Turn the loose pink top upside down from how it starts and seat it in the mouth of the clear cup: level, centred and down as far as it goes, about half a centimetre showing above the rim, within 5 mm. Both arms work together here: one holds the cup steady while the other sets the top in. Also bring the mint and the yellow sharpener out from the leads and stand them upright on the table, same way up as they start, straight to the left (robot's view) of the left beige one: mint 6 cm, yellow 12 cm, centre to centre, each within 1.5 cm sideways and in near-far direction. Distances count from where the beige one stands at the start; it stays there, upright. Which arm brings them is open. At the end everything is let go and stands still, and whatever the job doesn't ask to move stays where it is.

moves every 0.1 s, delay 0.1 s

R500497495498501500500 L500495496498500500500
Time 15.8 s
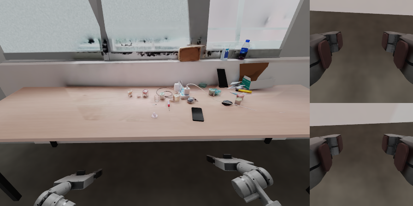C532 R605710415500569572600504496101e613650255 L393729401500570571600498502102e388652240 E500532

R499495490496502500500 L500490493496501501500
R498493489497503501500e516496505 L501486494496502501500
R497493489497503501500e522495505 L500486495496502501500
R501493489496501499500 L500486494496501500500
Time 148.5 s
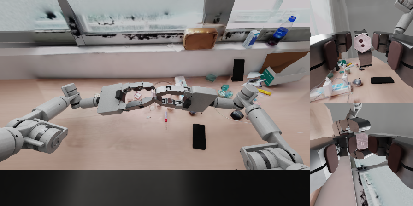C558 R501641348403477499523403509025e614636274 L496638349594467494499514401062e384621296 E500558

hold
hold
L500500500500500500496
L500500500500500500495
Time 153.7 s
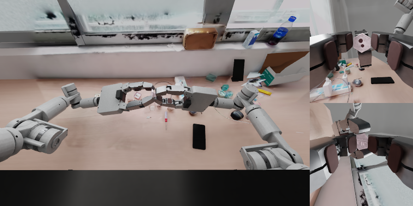C558 R501640348403477499523403509025e614636274 L497638349594467494499514401052e384622295 E500558

hold
L501500500
L501500500500500500496
hold
L500499500500500500509
hold
L500500500500500500509
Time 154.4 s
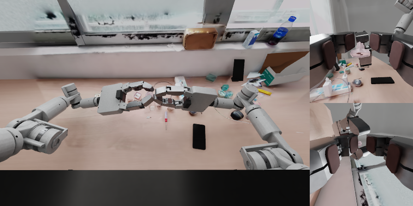C558 R501641348403477499523403509024e614636274 L497638349594467495499514401046e384622295 E500558

hold
hold
L500499499500500500510
L500499500
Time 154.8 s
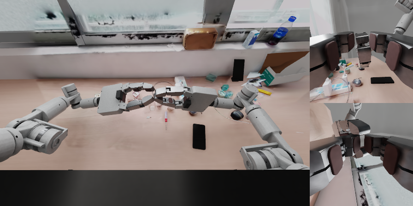C558 R501641348403477499523403509026e614636274 L497637349594466495499514401042e384622295 E500558

Le503499501
L500499500500500500509
hold
hold
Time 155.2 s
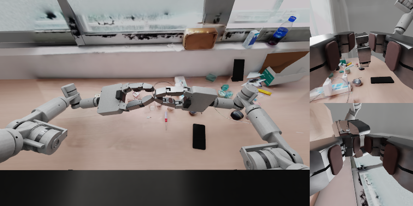C558 R501641348403477499523403509027e614636274 L497637349594467495499514401036e384622295 E500558

L501500500500500500508
hold
hold
L500500500500500500509
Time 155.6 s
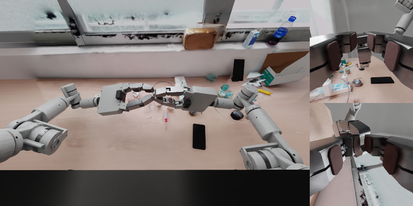C558 R501641348403477499523403509024e614636274 L497638348594467495499514401040e384622295 E500558

hold
hold
L500499500500500500508
hold
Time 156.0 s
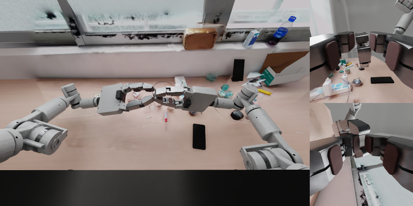C558 R501641348403477499523403509025e614636274 L497638348594467495499514401045e384622295 E500558

hold
L500500500500500500508
hold
hold
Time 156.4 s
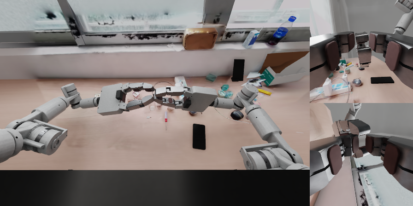C558 R501641348403477499523403509026e614636274 L497638349594467495499513401041e384622295 E500558

L499500500500500500506
hold
R500499500500500500505
L500499500500500500505
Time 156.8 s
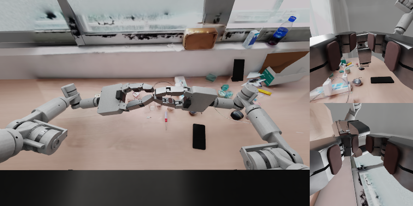C558 R501641348403477499523403509027e614636274 L496638349594467495499513401042e384622295 E500558

hold
hold
L500500500500500500505
hold
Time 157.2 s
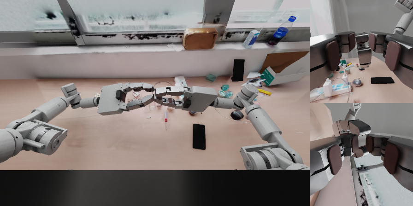C558 R501641348403477499523403509025e614636274 L497638349594467495499513401046e384622295 E500558

hold
hold
hold
hold
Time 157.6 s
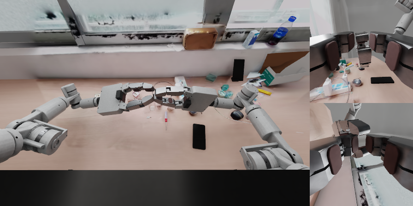C558 R501641348403477499523403509022e614636274 L496638348594467495499513401037e384622295 E500558

L500500500500500500506
hold
hold
L500499500500500500505
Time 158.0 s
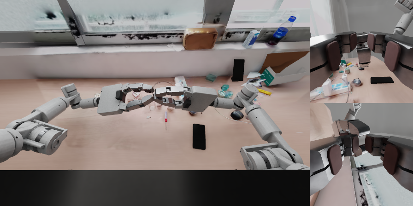C558 R501641348403477499523403509023e614636274 L496638348594467495499513401040e384622295 E500558

hold
hold
L500499500500500500507
hold
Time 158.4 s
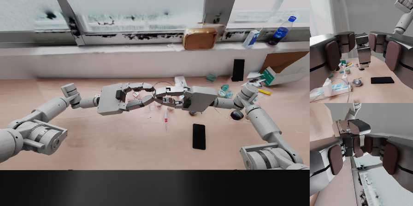C558 R501641348403477499523403509022e614636274 L497638348594467495499514401044e384622295 E500558

Le503497503
L500500500500500500505e503497503
Le504498502
hold
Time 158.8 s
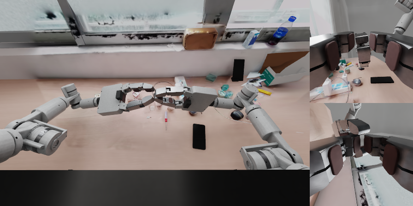C558 R501641348403477499523403509024e614636274 L496638348594467495499513401042e384622295 E500558

hold
hold
hold
L500500500500500500507
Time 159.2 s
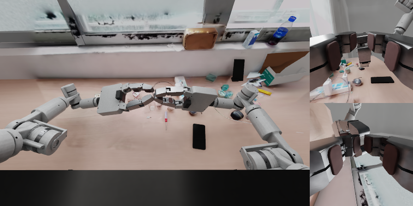C558 R501641348403477499523403509024e614636274 L496638349594467495499513401041e384622295 E500558

hold
hold
L500500500500500500508
hold
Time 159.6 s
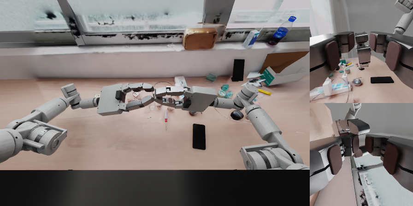C558 R501641348403477499523403508026e614636274 L496638348594467495499513401045e384622295 E500558

hold
L500499500500500500507
hold
hold
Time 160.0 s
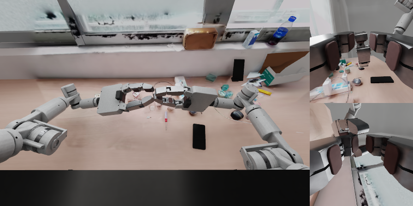C558 R501640348403477500523403508022e614636274 L496638348594467495499513401036e384622295 E500558

L500499500500500500507
hold
Le504498502
L500500500500500500508e504498503
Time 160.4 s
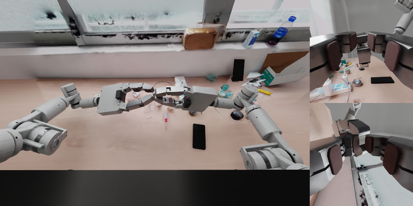C558 R501640348403477500523403508021e614636274 L497638348594467495499514401046e384622295 E500558

Le504498503
hold
L500499500500500500507
hold
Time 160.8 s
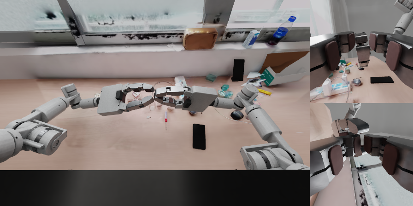C558 R501640348403477500523403508027e614636274 L497638348594467495499514401045e384622295 E500558

Le504498502
L500500500500500500506e504498503
Le504498502
hold
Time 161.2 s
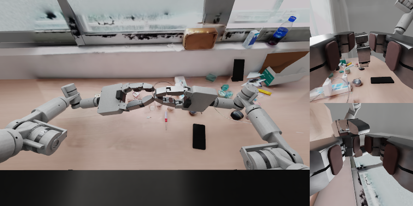C558 R501640348403477500523403508025e614636274 L497638348594467495499513401039e384622295 E500558

L500499500500500500509
hold
Le504498502
L500500500500500500510e504498503
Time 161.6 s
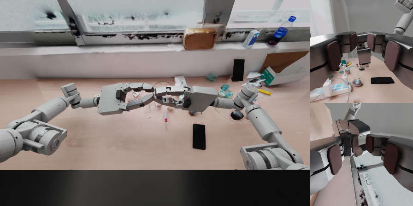C558 R501640348403477500523403508024e614636274 L497637348594467494499514401045e384622295 E500558

Le505498503
hold
L500499500500500500508
hold
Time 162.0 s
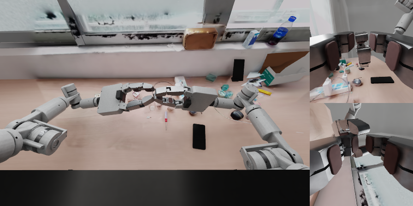C558 R501641348403477500523403508025e614636274 L497638349594467495499514401043e384622295 E500558

Le504498503
L500500500500500500510e504498503
Le505498502
hold
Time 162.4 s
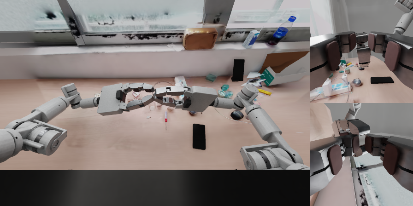C558 R501641348403477500523403508021e614636274 L496638349594467495499513401039e384622295 E500558

L500499500500500499508
hold
L501498501e501501499
L500500500500500500509e499503496
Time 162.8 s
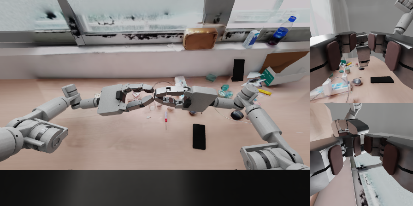C558 R501640348403477500523403508023e614636274 L496638349594467495499513401042e385621296 E500558

hold
hold
L500500499500500500508
hold
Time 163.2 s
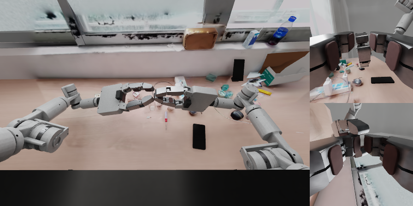C558 R501640348403477500523403508025e614636274 L496638349594467495499513401043e385622295 E500558

hold
L500500500500500500510
R500500500500500500505
hold
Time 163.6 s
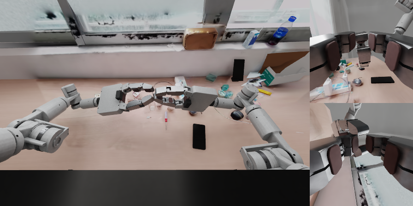C558 R501640349403477500523403508025e614636274 L496638348594467495499513401037e385622295 E500558

L500499500500500500509
R500500500500500500505
hold
L500500500500500500510
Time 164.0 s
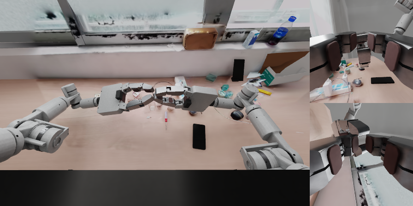C558 R501640348403477500523403508021e614636274 L496638348594466495499514401046e385622295 E500558

hold
hold
L500499500500500500508
hold
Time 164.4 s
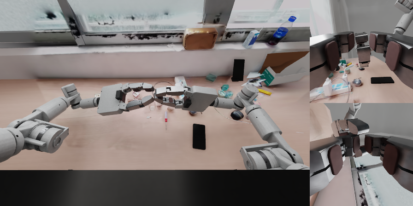C558 R501640348403477500523403508022e614636274 L496638349594466495499514401040e385622295 E500558

hold
L500500500500500500509
hold
hold
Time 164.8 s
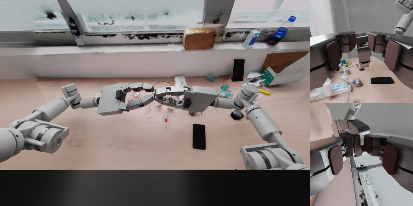C558 R501640348403477499523403508027e614636274 L496638349594466495499514401039e385622295 E500558

L500499500500500500507
hold
hold
L501500500500500500508
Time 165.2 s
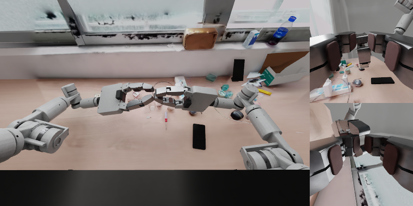C558 R501640348403477499523403508028e614636274 L496637349594466495499514401046e385622295 E500558

hold
hold
L500500500500500500506
hold
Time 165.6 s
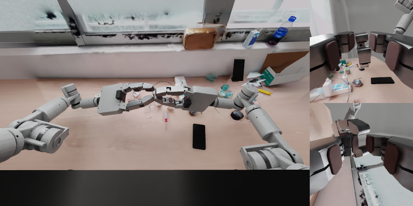C558 R501640348403477499523403508027e614636274 L496638349594466495499514401038e385622295 E500558

hold
L500499500500500500507
hold
hold
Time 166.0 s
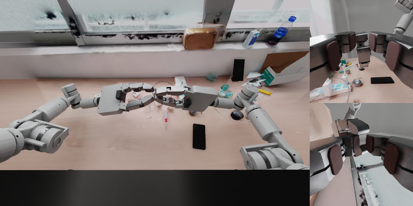C558 R501640348403477500523403508023e614636274 L497638349594466495499514401038e385622295 E500558

L500500500500500500509
R503501500501499498519 L494501501500500502514
R505502500503498496519 L488501502499500504517
R506503501503498496505 L485503500499500505505e474512478
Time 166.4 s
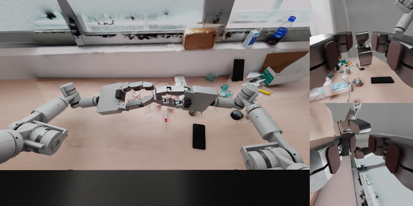C558 R502641348402480498520402507046e615635276 L495638349595469495499513401058e382624292 E500558

R506502501503498496500 L485504500499500505500
R507502500503498496500 L485503501499500505500
R506502500502499496505 L487502501499500505500
R506502501502499496520 L487502501499500505519
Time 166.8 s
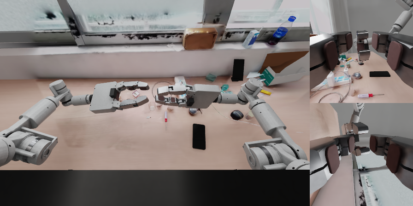C558 R504642348401485494515401504045e617633278 L489639350597476495498511401060e373626286 E500558

R506503500503498496519 L486502501500500505514
R506503500503498496506 L485502501500500505505
R506502501502498496500 L486502501499500505500
R507503500502498496500 L486502501499499505500
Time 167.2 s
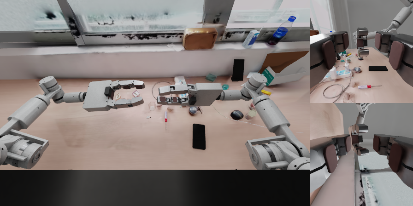C558 R506643348401491492509400501062e619632280 L484640351598482496497510401070e366626284 E500558

R506502500503498496500 L487502501499499504507
R506502500503498496518 L487502501499500505516
R506502501502498496520 L486502502499500505515
R506502501502498496507 L486502502499500505505
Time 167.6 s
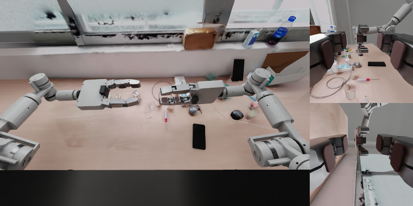C558 R509645348401497489504400497080e621630283 L478640351599489497498508400086e360624281 E500558

R506502501503498497500 L487501502499500505500
R505502500503498497500 L488501501499500504500e492497496
R504501500502499497500 L489501501499500503506e494498497
R504501500501499497500 L491500501500500503500
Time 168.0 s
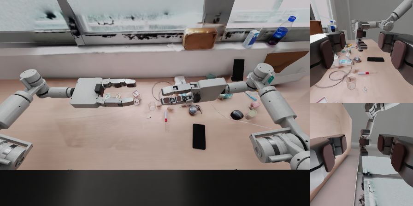C558 R511645348401503486498400493081e623627285 L473641352600496497497506400082e354622280 E500558

R504502500501499498522 L492500501500500503519
R504501501502499498520 L492501501500500503518
R503501501502499498506 L493501501499500503506
R503501500501499498500 L494500500
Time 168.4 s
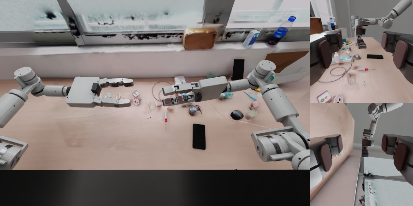C558 R513646348401506484495400492101e624626286 L469642352600500497497505400102e352621279 E500558

R503500500501499498500 L494500500500500502500
R502501500 L495500501
R502500501501499499500 L495500501500500502500
R502500500 L496500500
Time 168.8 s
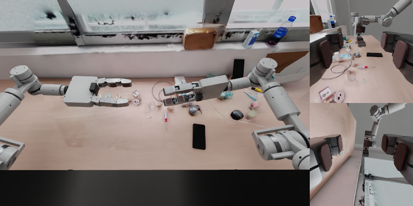C558 R513647348402508483493401490101e624625287 L467642353600502497497504400101e350620279 E500558

R502500500501500499500 L496500500
R501501500501500498500 L497500500499500501500
R501500500 L497500501
R501500500 L497500500500500501500
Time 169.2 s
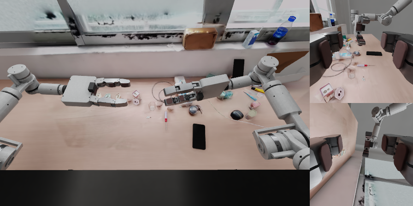C558 R514647348402510483492401489101e625625288 L466643353600504497497503400101e349619279 E500558

R501500500500499499500 L498500500
R501500500 L498500500500500501500
R501500500 L498500500
R502500500501500499500 L497499500500500501500
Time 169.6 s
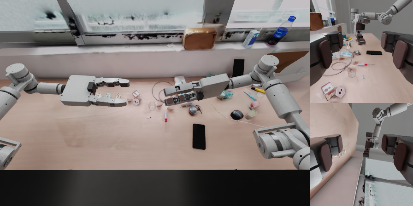C558 R514647348402511482491401488101e625624288 L465643353600505497497503400101e348618279 E500558

L497500500
R501500500 L498500500500500501500
R501501500500499499500 L498499501
R502501500 L498500500500500501500
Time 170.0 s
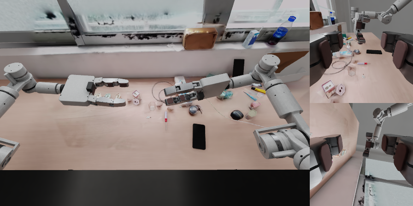C558 R515647348402512482490401488101e625624288 L464643353600506497497503400101e347618279 E500558

L498500500
R501500500501499499500 L498500500499500501500
hold
hold
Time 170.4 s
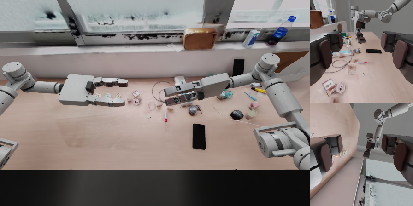C558 R515647348403513481489401487101e626623289 L463643353600507497497502400101e346617278 E500558

hold
hold
R501505501505501498500 L501503502507500505500
R501511501509502496500 L501507504513500510500
R502513500510502495500 L501507504515501512500
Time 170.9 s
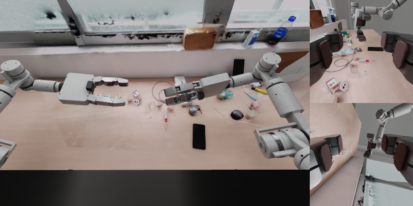C558 R516649349403517484486403481101e627625287 L463644355599515499497512401101e344616278 E500558

R502513500511501495500 L501508504515501512500
R502513501511501496500 L502508504516500512500
R502513501511502496500 L502508504515500511500
R502513501510502495500 L501509503515501511500
